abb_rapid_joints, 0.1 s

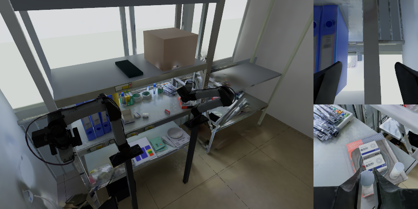R joints 26 40 14 -13 66 42, 221 -365 123, 68 -69 -25, -73 -68 -9, 17. L joints 90 93 90 -86 29 -89, 112 597 233, 48 2 -87, 1 100 2, 87. Camera -678 503 901, 69 -43 -58, -53 -85 0
T_ROB_R: MoveAbsJ [25.9,40.2,14.3,-13.3,66.3,42.3], vmax, fine, tool0;
T_ROB_R: g_MoveTo 16.6;
T_ROB_L: MoveAbsJ [90.1,93.3,89.8,-85.7,29.0,-89.3], vmax, fine, tool0;
T_ROB_L: g_MoveTo 87.0;

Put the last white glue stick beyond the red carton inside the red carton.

T_ROB_R: MoveAbsJ [24.3,39.9,11.1,-8.4,62.4,43.7], vmax, fine, tool0;
T_ROB_R: g_MoveTo 10.6;
